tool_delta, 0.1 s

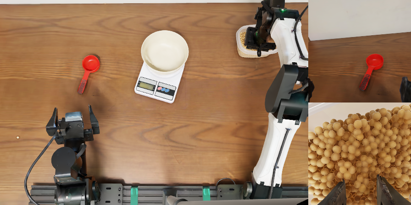R 361 845 506, 5 97 23, 98 0 -19, 28. L -245 727 217, -17 13 98, 97 17 15, 90. Camera 905, -1 95 32, 100 1 0

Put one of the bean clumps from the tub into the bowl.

R499500503501499499499 L500500500
